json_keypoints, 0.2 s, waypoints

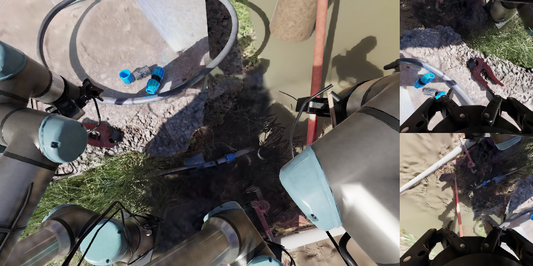R 373 -286 613, 49 -2 -87, 3 100 -1, 88. L 360 366 504, 25 14 -96, -75 65 -10, 88. Camera 100 -105 1033, 39 18 -90, 20 -97 -11
{"right": {"points": [313.7, -283.5, 717.2, 371.2, -339.9, 613.2, 374.4, -232.3, 612.3]}, "left": {"points": [329.9, 349.0, 619.2, 319.6, 401.3, 499.0, 400.4, 331.1, 509.7]}}

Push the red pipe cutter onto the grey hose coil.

{"left": {"points": [316.9, 392.4, 570.7, 280.4, 429.0, 449.8, 383.7, 399.9, 457.7]}}
